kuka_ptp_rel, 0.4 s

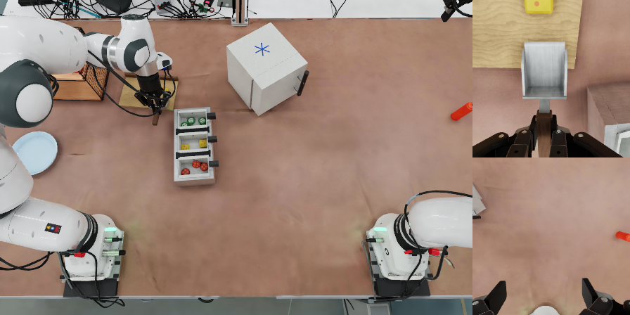R joints 1 -12 -2 -99 0 85 -5, 474 -533 502, -4 0 -100, 7 -100 0, 89. L joints -14 25 -7 -117 -4 120 -14, 460 336 74, -36 0 -93, -7 -100 2, 19. Camera -90 27 1044, 34 0 -94, 0 -100 0

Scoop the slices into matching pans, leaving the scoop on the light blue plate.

L: PTP_REL {A1 0.09, A2 -0.05, A3 -0.12, A4 0.00, A5 0.06, A6 -0.07, A7 -0.04}
L: GRIP(0.0)
